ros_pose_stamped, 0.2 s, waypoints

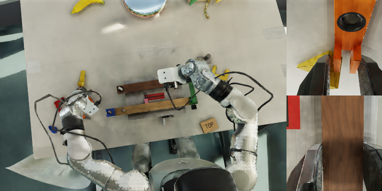R 338 -15 83, -2 42 -91, 100 5 1, 30. L 350 348 19, 50 16 -85, -53 83 -15, 21. Camera 176 101 833, 16 -2 -99, -10 -99 0
right_pose: {position: {x: 0.3377, y: -0.0149, z: 0.0828}, orientation: {x: -0.671, y: -0.709, z: -0.152, w: 0.156}}
right_gripper: {position: 0.0299}
left_pose: {position: {x: 0.3496, y: 0.3481, z: 0.0190}, orientation: {x: -0.287, y: 0.918, z: 0.004, w: 0.272}}
left_gripper: {position: 0.0206}

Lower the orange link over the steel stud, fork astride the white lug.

right_pose: {position: {x: 0.3380, y: -0.0143, z: 0.0829}, orientation: {x: -0.667, y: -0.713, z: -0.151, w: 0.156}}
right_gripper: {position: 0.0000}
left_pose: {position: {x: 0.3507, y: 0.3460, z: 0.0318}, orientation: {x: -0.289, y: 0.918, z: 0.005, w: 0.273}}
left_gripper: {position: 0.0000}
